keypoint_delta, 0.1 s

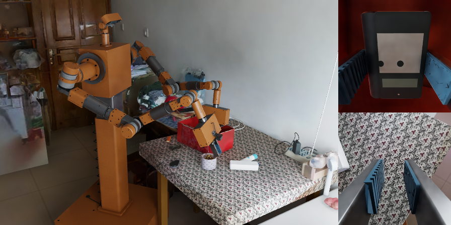R 219 698 1387, 41 90 -11, -46 10 -88, 21. L 256 791 1813, -6 99 -8, -80 0 60, 58. Camera 873, 0 34 94, 100 0 0

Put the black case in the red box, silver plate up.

R503496498499500504495501496 L501526510507500497497501506
